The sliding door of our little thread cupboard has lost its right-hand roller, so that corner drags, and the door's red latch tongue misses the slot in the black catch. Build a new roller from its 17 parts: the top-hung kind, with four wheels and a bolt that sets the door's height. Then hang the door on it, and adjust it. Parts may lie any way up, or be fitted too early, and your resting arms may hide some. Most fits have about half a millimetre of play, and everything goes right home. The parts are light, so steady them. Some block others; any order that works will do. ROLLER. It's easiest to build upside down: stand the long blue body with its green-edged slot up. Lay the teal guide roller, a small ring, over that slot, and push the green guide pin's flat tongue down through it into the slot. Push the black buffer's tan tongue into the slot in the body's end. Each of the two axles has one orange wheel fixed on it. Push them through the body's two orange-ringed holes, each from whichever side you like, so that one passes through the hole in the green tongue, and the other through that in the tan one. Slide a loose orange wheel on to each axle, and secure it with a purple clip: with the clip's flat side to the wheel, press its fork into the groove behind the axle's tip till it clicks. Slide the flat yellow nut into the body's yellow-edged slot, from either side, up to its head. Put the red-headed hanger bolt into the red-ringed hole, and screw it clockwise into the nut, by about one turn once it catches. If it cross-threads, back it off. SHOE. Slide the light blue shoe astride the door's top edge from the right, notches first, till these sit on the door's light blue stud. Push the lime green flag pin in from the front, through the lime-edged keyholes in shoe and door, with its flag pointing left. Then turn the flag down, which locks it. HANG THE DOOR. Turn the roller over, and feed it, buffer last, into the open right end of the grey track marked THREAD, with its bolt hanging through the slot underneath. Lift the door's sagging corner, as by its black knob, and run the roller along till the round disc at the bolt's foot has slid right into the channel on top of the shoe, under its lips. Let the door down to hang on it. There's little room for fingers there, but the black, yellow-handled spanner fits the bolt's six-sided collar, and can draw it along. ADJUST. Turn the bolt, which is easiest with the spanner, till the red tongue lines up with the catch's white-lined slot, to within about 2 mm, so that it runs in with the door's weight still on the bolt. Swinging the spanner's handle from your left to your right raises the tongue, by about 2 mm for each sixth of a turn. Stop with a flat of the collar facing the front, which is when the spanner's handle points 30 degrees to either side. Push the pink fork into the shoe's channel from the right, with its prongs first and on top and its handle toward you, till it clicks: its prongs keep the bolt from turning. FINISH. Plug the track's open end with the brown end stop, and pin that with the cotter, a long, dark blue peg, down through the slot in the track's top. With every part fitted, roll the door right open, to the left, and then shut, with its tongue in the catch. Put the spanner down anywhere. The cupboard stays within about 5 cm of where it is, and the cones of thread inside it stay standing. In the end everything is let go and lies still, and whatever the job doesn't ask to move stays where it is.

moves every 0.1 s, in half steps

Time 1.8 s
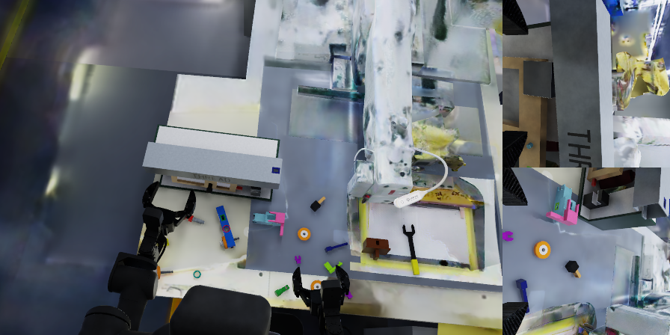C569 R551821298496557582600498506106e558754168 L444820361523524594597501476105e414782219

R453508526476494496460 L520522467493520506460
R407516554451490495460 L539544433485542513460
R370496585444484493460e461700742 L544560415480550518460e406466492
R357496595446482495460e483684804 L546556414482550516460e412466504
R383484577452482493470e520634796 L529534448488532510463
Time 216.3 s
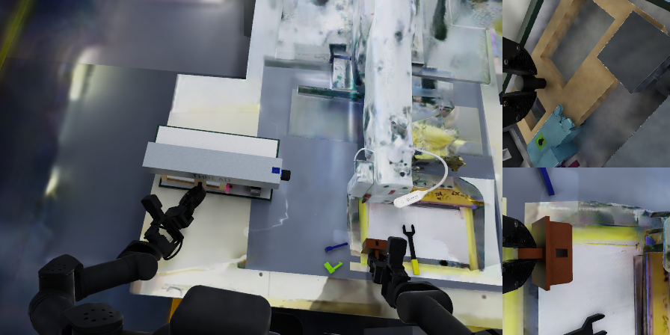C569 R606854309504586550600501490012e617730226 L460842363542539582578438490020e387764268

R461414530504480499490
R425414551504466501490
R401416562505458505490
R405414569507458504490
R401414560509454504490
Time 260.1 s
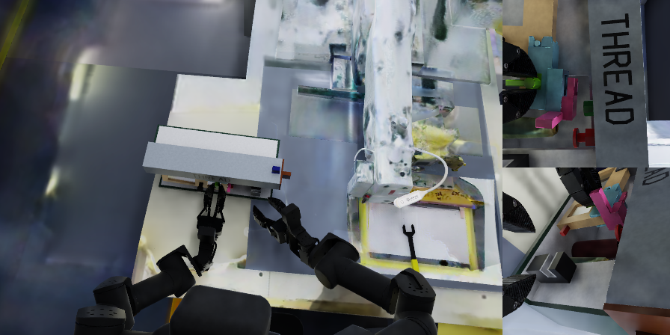C569 R511839349448549570583510554050e595757257 L475831363513500599599506487014e417781260

R500500500500500500476 L498498501502500499521
R500500500500500500476 L498498501502500499521
R500500500500500500481 L500500500500500500518
R500500500500500500493 L505502496500502500507
L503502497
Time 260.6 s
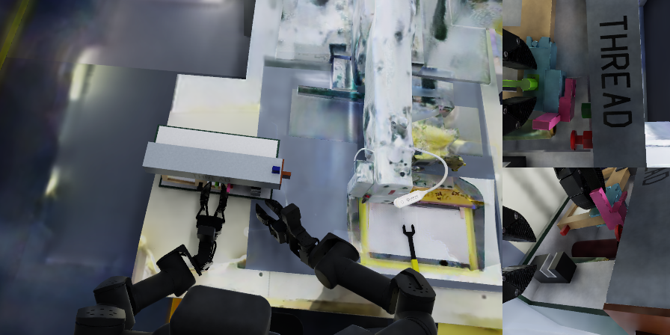C569 R511839349448549570583510554027e595757257 L474831363513500599599505487033e418781260

hold
L503502497
L503500497
R467466501504522501500 L496502470498500499500
R434430500508542500500 L490502443495500497500
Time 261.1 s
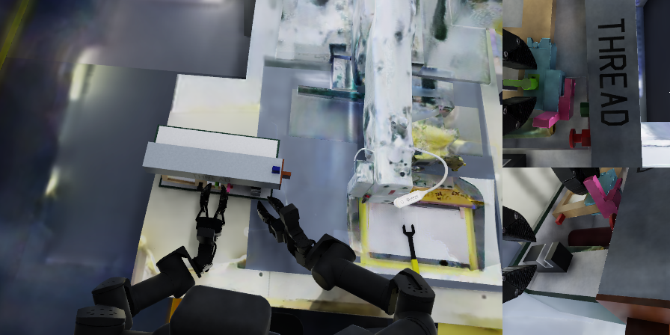C569 R511836351459549577590507543027e592759258 L474830360513500599599504487033e414781259

R387416489506546507500 L469516451477506477500
R387424491504550507500 L455522475461512457500
R396440492498554507500 L442518494455512451500
R400450491494556508500 L448514498454512449500
R424466497493542506500 L450514500454512449500
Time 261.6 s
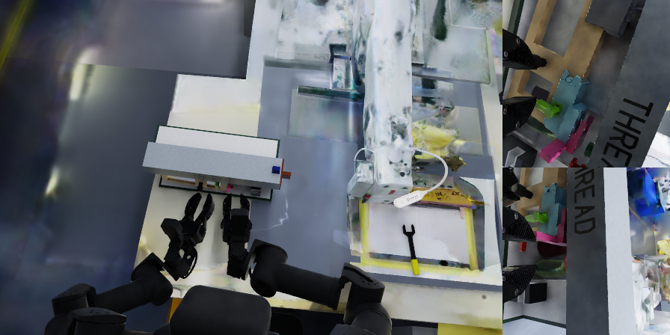C569 R488820350498548588600509497027e569772263 L464837355529528592591461484033e394774254

R445482497495526505500 L448514500455512451500
R482496501498514501500 L459506501467508464500
R489498499 L470500502479504477500
L490500501490502488500
Re497506490 L490498503
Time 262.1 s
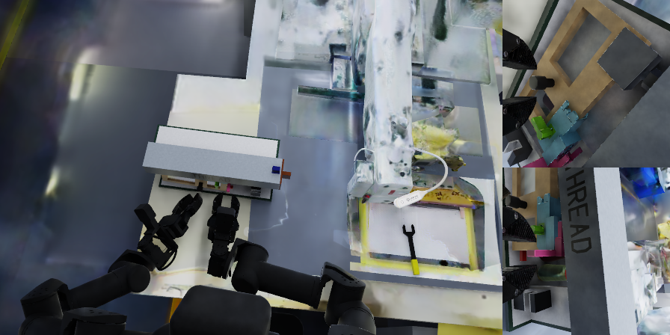C569 R484819349506549587599510488027e559775264 L456838355542539582578438490033e382765254

Re497506490
R496500499
R494498500
R496498501
hold
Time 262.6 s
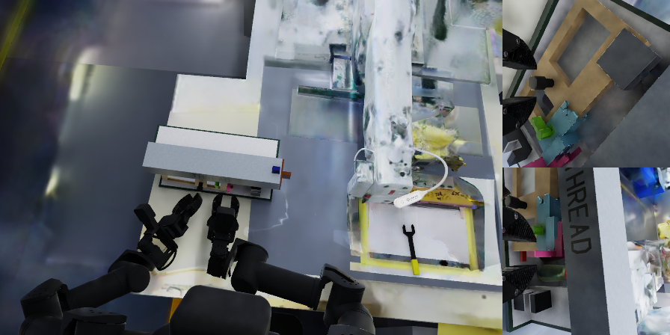C569 R484819350506549587599510487027e559775263 L456838355542539582577438490033e382765254

hold
hold
hold
R502508514 L506508513
R503514526 L511514524
R507514525 L513510523
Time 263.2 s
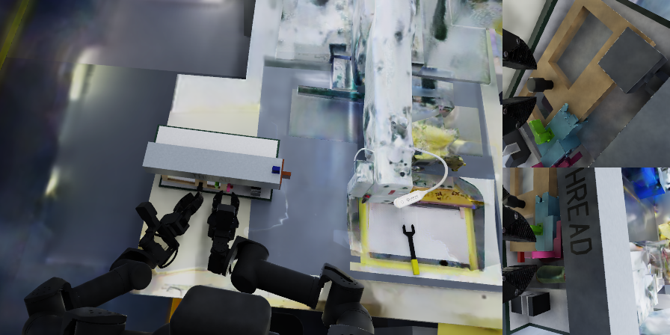C569 R484821352506549587599510488027e558775263 L457840357542539582577437490033e384767255

R507508523 L510506522
R504508520 L509506518
R503506518 L509506518
R503504512 L505504511
R503504512 L505502511
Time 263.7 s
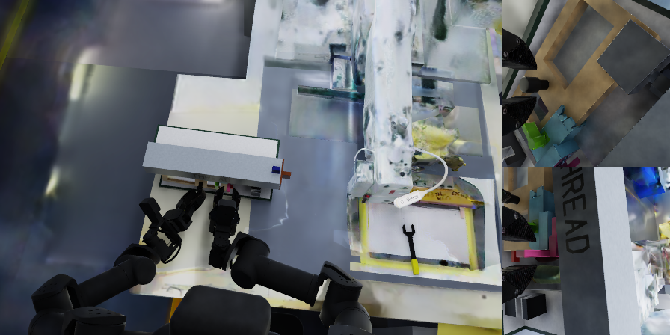C569 R484823356506549587599510488027e557775264 L459842361542539582578438490033e387768257

R502506514 L506504513
R502506514 L508504514
R502506514 L508504512
R503502510 L505502509
R504500505 L503500503
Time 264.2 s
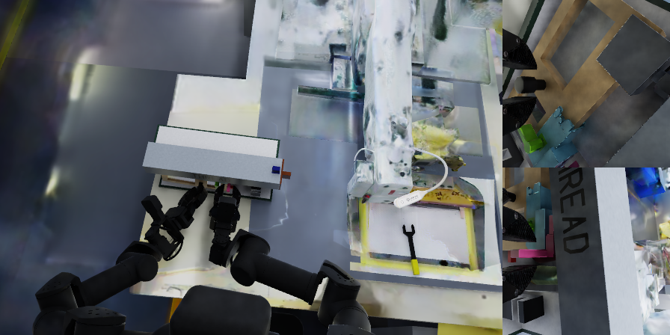C569 R484824358506549587599510488027e556775265 L460843363542539582577438490033e389769258

R501498502
hold
hold
R502498501500500500473 L502498501500500500467
R502500501500500500473 L502498501500500500467
R502500501500500500481 L502498501500500500476
